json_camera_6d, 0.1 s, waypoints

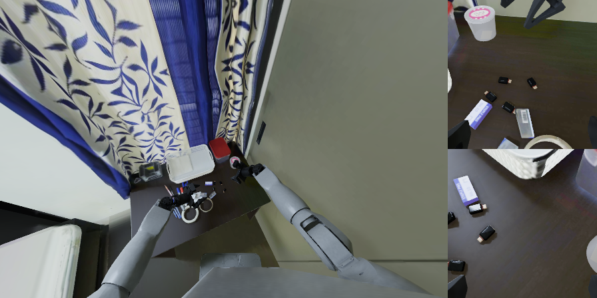R 74 166 988, -65 18 74, 42 -72 55, 89. L -133 257 853, 75 -11 65, 54 68 -50, 89. Base. Camera 1005, 0 -60 -80
{"right": {"position": [0.074, 0.166, 0.988], "rotation": [-0.631, -0.666, -0.396, 0.421, -0.724, 0.547], "gripper": 0.089}, "left": {"position": [-0.133, 0.257, 0.853], "rotation": [0.385, -0.728, -0.567, 0.540, 0.676, -0.501], "gripper": 0.089}, "base": [0.000, 0.000, 0.000]}

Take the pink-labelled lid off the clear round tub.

{"right": {"position": [0.074, 0.166, 0.988], "rotation": [-0.631, -0.667, -0.395, 0.422, -0.723, 0.546], "gripper": 0.089}, "left": {"position": [-0.133, 0.256, 0.853], "rotation": [0.388, -0.732, -0.560, 0.550, 0.671, -0.496], "gripper": 0.089}, "base": [0.014, 0.005, -0.022]}
